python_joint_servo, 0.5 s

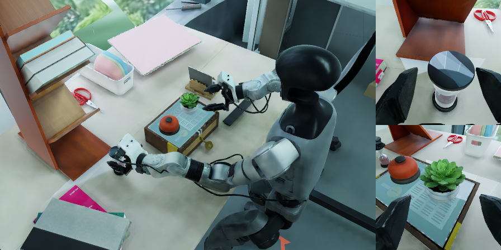R joints -29 -47 23 -33 66 40 -24, 330 -56 135, 81 48 -35, 51 -86 0, 80. L joints -42 12 34 14 16 38 -24, 445 272 91, 94 9 -34, 9 -100 0, 67. Camera -129 679 1012, 38 -52 -76, -81 -59 0
right.servo_j([-0.510, -0.818, 0.398, -0.571, 1.150, 0.695, -0.414])
right.gripper.move(0.080)
left.servo_j([-0.735, 0.208, 0.587, 0.247, 0.283, 0.658, -0.417])
left.gripper.move(0.067)

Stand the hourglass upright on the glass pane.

right.servo_j([-0.441, -0.999, 0.265, -0.558, 1.250, 0.701, -0.262])
right.gripper.move(0.081)
left.servo_j([-0.734, 0.212, 0.585, 0.250, 0.278, 0.655, -0.418])
left.gripper.move(0.011)
